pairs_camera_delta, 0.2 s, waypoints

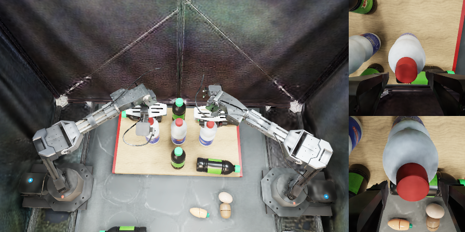R 145 37 1098, 0 42 91, 100 2 -1, 50. L -99 11 1101, 1 42 91, -100 -3 3, 50. Camera 1238, 0 -42 -91

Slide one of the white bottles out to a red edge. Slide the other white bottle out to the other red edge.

R: position x=+2 y=-1 z=+0 rotation rx=+0.0 ry=+0.3 rz=+0.3 grip=+1 | L: position x=+4 y=+1 z=+6 rotation rx=-0.3 ry=-0.6 rz=+0.2 grip=-1
